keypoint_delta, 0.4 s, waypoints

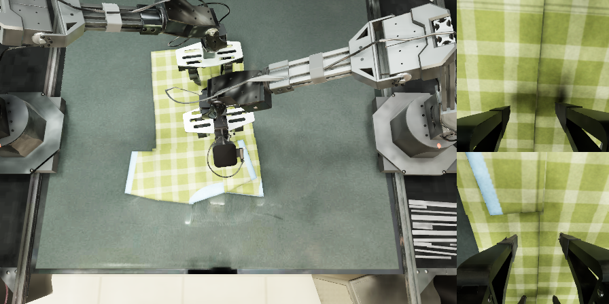R -20 831 293, -1 100 0, -99 -1 -16, 45. L -46 837 431, 0 100 0, 99 0 17, 46. Camera 862, 0 96 28, 100 0 0

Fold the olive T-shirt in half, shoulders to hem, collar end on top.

R510430500504500501496500499 L460450480504500501496500499
